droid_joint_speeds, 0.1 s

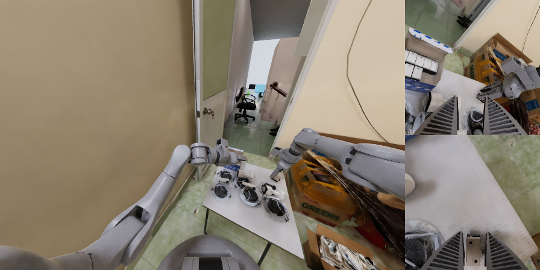R joints 15 -50 -75 -47 23 -45 57, 590 -467 36, 15 10 -98, 56 -83 0, 35. L joints 29 7 27 -104 -85 58 38, 544 -202 218, 44 -74 -51, -40 -67 62, 41. Base. Camera 39 26 686, 86 1 -50, 1 -100 -1

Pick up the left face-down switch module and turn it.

[0.00, 0.07, -0.03, 0.12, -0.01, 0.02, 0.05, 0.93, 0.00, 0.00, 0.00, 0.00, 0.00, 0.00, 0.00, 0.65, 0.000, 0.000, 0.00]
